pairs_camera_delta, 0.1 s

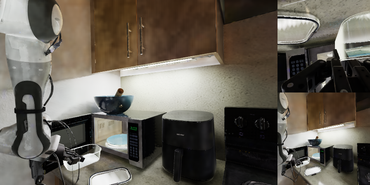R -290 335 681, 59 52 62, -67 -12 74, 10. Camera 425, -2 -100 0

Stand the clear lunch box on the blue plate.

position x=+1 y=-3 z=+3 rotation rx=-0.3 ry=-0.3 rz=-0.4 grip=-9
